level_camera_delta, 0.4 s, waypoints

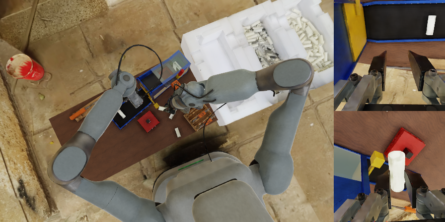R -6 1132 114, -40 91 -11, -21 -21 -96, 19. L -178 1117 177, -5 100 0, -76 -4 -65, 28. Camera 1493, 0 100 9, 100 0 0

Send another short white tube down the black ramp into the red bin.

R465405587486544506481 L432602438500500496515
